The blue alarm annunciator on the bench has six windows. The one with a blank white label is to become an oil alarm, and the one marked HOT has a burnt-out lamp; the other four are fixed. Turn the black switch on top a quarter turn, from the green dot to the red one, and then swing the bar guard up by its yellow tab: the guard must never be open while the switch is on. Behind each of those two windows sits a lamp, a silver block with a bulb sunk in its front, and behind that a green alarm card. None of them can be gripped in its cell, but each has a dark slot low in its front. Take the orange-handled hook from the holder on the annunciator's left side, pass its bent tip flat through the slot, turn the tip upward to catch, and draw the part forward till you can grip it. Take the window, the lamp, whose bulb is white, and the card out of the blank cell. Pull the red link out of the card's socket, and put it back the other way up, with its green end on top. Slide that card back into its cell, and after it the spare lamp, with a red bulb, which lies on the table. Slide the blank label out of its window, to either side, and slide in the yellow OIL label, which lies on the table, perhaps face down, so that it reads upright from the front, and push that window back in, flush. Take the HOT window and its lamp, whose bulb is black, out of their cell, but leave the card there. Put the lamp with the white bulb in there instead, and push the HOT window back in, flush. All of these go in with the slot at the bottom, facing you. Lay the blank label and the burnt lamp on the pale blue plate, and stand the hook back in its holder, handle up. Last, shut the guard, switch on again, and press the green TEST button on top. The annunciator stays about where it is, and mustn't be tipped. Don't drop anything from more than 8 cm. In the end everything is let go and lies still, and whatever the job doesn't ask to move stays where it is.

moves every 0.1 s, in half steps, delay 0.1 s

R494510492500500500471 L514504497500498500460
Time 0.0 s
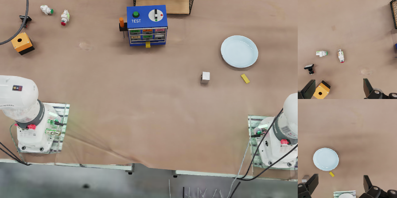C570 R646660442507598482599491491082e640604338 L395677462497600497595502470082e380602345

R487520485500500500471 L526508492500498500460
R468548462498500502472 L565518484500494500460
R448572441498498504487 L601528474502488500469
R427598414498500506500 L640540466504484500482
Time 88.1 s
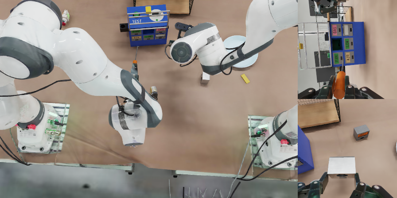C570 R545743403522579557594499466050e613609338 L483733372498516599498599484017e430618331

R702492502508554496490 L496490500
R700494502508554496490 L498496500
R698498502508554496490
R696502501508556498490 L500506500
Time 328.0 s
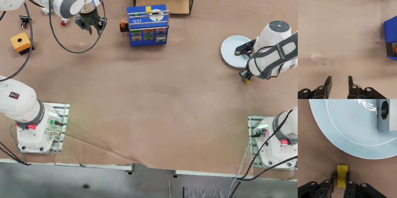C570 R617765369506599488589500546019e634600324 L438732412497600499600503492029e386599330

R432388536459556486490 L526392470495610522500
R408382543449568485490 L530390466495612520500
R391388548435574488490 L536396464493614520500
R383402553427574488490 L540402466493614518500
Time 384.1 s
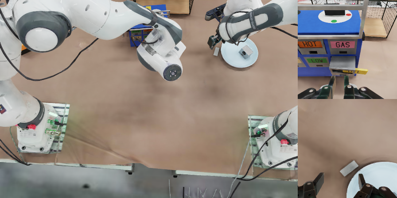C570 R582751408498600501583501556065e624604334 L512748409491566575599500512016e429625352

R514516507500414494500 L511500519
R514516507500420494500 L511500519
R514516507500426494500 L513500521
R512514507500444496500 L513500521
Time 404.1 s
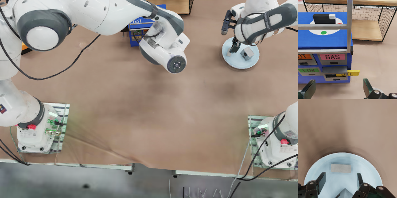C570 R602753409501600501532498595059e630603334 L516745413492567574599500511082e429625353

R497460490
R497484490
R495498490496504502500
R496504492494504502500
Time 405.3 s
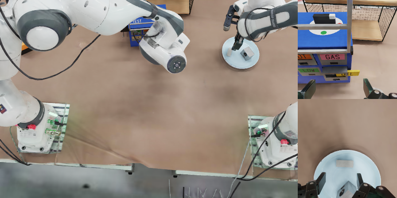C570 R602747407500600500534500594059e632601327 L516745413492567574599500511082e429625353

R498500506
R498500506
R498500506
R498500504
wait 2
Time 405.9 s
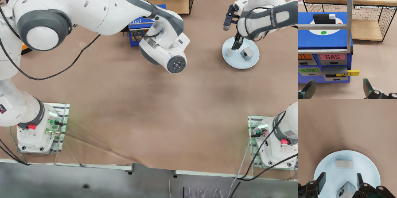C570 R601746408500600500534500594059e632601327 L516745413492567574599500511082e429625353

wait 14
L498502502
hold
L498506506
L498508508
L497512512
L499514516
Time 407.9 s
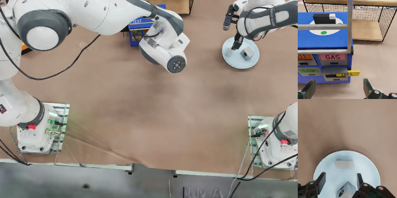C570 R601747408500600500533500594059e632601328 L516745414491567574599500511082e429626353

L499516516
L501514514
L503512512
L505508510
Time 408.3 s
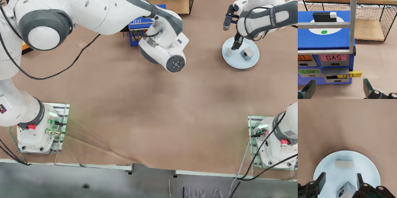C570 R601747408500600500533500594059e632601328 L515746415491567574599501511082e429626353

L505506510
L504504508
L504504508
L504504508
L504504504
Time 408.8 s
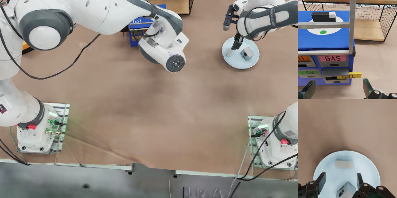C570 R601747408500600500533500594059e632601328 L516746415491567574599501511082e429626354

L502504502
hold
hold
hold
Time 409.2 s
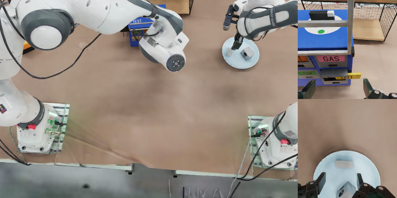C570 R601747408500600500533500594059e632601328 L516747416492567574599500511082e429627354

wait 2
L500498500
L500500500
L502502504
L502504506
L502504506
L502506506
L502508506
L500506506
L500506504
L500504504
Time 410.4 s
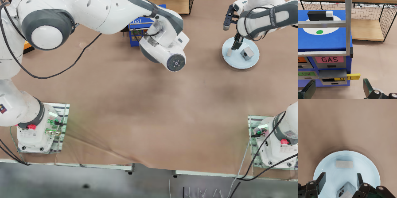C570 R601747408500600500533500594059e632601328 L516748417492567574599500511082e430628355

L500504502
L500504502
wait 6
L500500500
L500500502
L500502504
L500506506
L498508508
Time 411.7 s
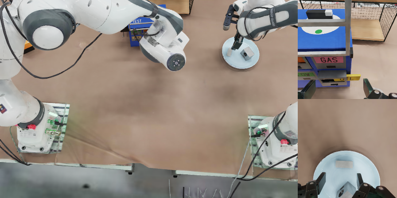C570 R601747408500600500533500594059e632601328 L516748417492567574599500511082e430628355

L498510508
L499510510
L501510510
L501510510
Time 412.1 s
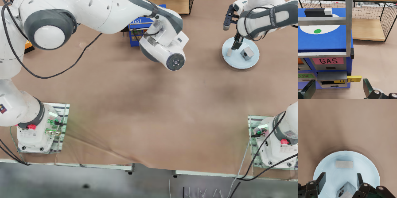C570 R601747408500600500533500594059e632601328 L516749418492567574599500511082e430629355

L500508508
L500506506
L500504502
hold
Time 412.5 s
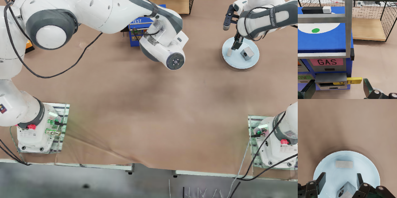C570 R601747408500600500533500594059e632601328 L516750420492567574599500511082e430629356

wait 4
L500498498
L498498496
L496496494
L494496494500500500493
L490494493500500500493
L485494491500500500486
L485492489500500500493
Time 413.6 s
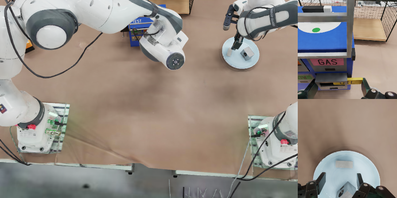C570 R601747408500600500533500594059e632601328 L516750420491567574599500512075e430630356

L483490487500500500486
L485486487500502500493
L483484487500502500486
L489482487500502498493
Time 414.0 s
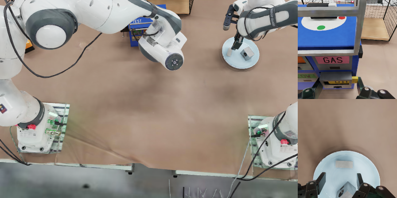C570 R601747408500600500533500594059e632601328 L514751419491567574599501512061e430629356

L489482489500502498475
L493482490500502498480
L496482492500502498482
L498482492500502500486
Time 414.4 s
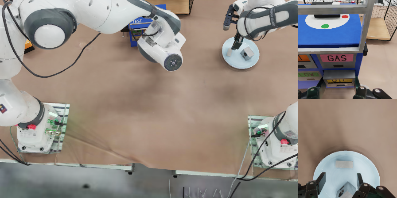C570 R601747408500600500533500594059e632601328 L513751419490567574599500512050e430629356

L498482492500502500485
L498482492500502500485
L498482492
L498484492
L498484496
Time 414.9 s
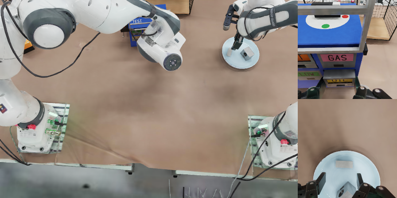C570 R601747408500600500533500594059e632601328 L513751418491568573599500512050e429628356

L498484498
L496484502
L496484504
L496484504
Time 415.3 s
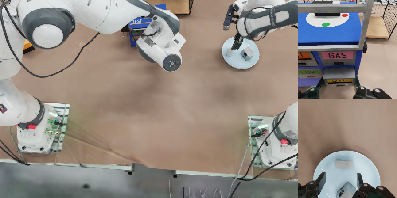C570 R601747408500600500533500594059e632601328 L513751417492568573599500511050e429628356

L496484504
L496486504
L496486506
L496486506
L496488506
L496488508
L496488508
L496488508
L496488508
L496488506
L496490506
L496492504
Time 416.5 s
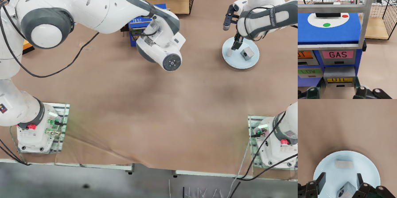C570 R601747408500600500533500594059e632601328 L513750417492568573599500511050e429627355

L498496502
hold
L498504498
L498508498
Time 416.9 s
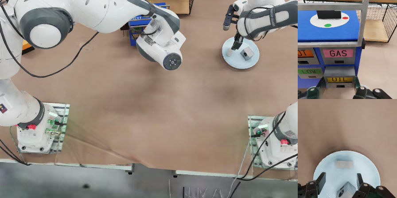C570 R601747408500600500533500594059e632601328 L513748418491567574599500511050e428627355

L500508496
L500508496
L500510496
L500510496
L500512494
L500514494502500500490
L500516494
L502518494504500500490
L502520494
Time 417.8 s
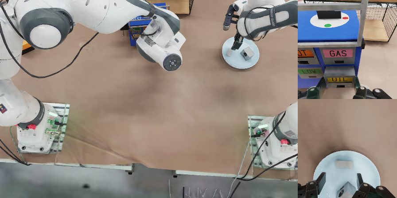C570 R601747408500600500533500594059e632601328 L513748418491567574599501511050e429627355

L504520494506500498490
L504522496506500498490
L504522496506500498490
L506522498508500496490
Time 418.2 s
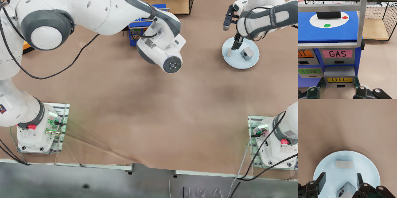C570 R601747408500600500533500594059e632601328 L513749417491566575599502511050e429627354

L506522500508500496490
L506522500510500495490
L508522502510500495490
L508520502508500496490
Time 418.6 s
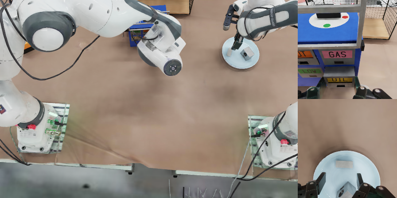C570 R601747408500600500533500594059e632601328 L512750416490565576599502511050e430628353

L508522502508500496490
L508522502506500494490
L508522502506500494490
L508522502504500494490
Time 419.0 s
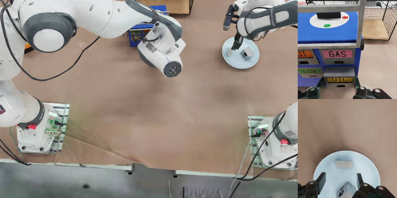C570 R601747408500600500533500594059e632601328 L512750416490564576599503511050e431628353

L508522502504500494490
L508522502504500494490
L508522502504500494490
L508522502
L508522502
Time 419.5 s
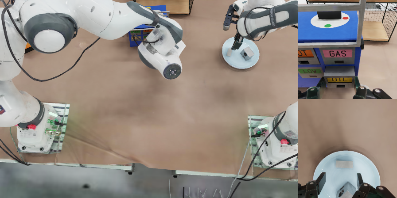C570 R601747408500600500533500594059e632601328 L512750416490561578599502511050e431628353

L508522502
L508522500
L508522500
L508522500
